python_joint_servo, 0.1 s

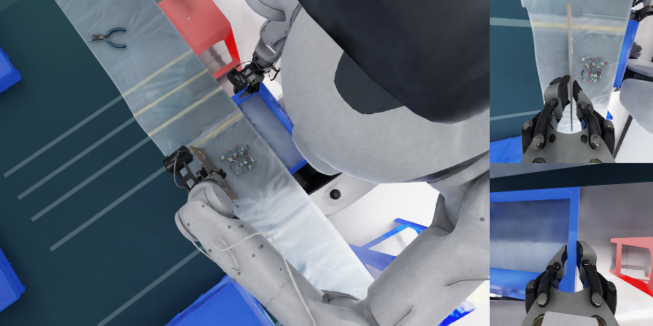R joints -146 -86 105 -95 -84 -20 -13, 52 -305 -98, 69 11 -71, 5 -99 -11, 16. L joints 6 -79 11 -86 5 -15 -55, 302 -97 113, -19 -37 -91, -98 -1 21, 3. Camera 283 31 915, -9 -12 -99, -80 60 0
right.servo_j([-2.549, -1.497, 1.828, -1.652, -1.463, -0.348, -0.233])
right.gripper.move(0.016)
left.servo_j([0.100, -1.379, 0.187, -1.509, 0.094, -0.256, -0.953])
left.gripper.move(0.003)

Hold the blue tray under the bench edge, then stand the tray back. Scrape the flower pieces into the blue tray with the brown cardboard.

right.servo_j([-2.556, -1.518, 1.805, -1.664, -1.479, -0.333, -0.232])
right.gripper.move(0.000)
left.servo_j([0.100, -1.380, 0.189, -1.508, 0.096, -0.257, -0.950])
left.gripper.move(0.000)
